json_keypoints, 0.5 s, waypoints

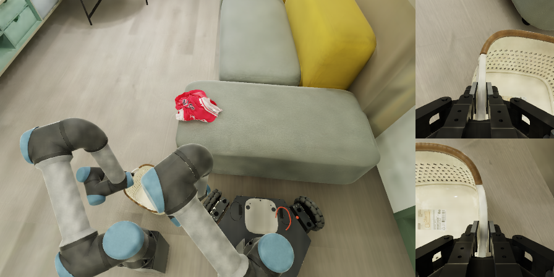R 281 183 182, 26 -3 -97, -44 -89 -9, 11. L 412 449 164, 38 -52 -76, -41 -83 36, 10. Camera -110 -14 1433, 54 2 -84, 7 -100 3
{"right": {"points": [250.3, 186.6, 297.5, 287.9, 196.8, 182.9, 274.3, 169.2, 180.2]}, "left": {"points": [366.6, 512.2, 255.7, 406.3, 437.0, 169.7, 418.6, 461.8, 158.8]}}

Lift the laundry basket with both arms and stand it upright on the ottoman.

{"right": {"points": [255.9, 179.3, 433.6, 298.0, 187.5, 321.0, 289.3, 169.7, 318.3]}, "left": {"points": [374.8, 505.2, 406.8, 422.0, 435.8, 320.4, 430.9, 452.6, 314.1]}}
